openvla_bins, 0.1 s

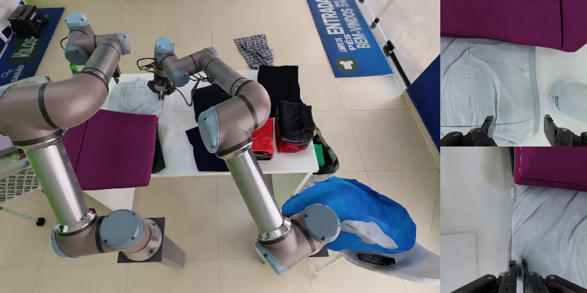R -290 -248 1227, -24 47 85, -97 -16 -19, 9. L -523 -311 1181, 1 49 87, -100 -2 3, 67. Camera 1011, -1 -49 -87

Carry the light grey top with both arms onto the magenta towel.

133 126 128 128 128 128 1 127 129 130 128 128 128 197
